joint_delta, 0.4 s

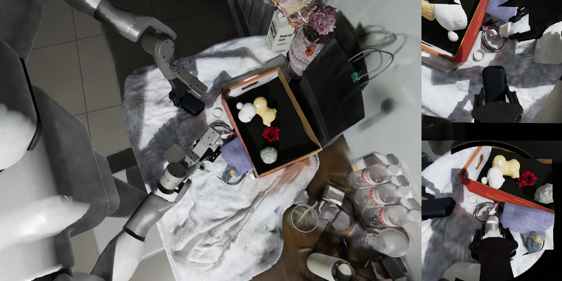R joints -10 6 -36 -102 9 42 -13, 380 27 39, 65 35 -67, 45 -89 -2, 39. L joints -75 65 106 -109 -58 44 -15, 355 214 70, 14 -28 -95, -87 -50 2, 59. Camera 267 -220 969, 11 27 -96, 92 -39 0

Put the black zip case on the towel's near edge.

R520503491517522496486515 L516574512392495506557459
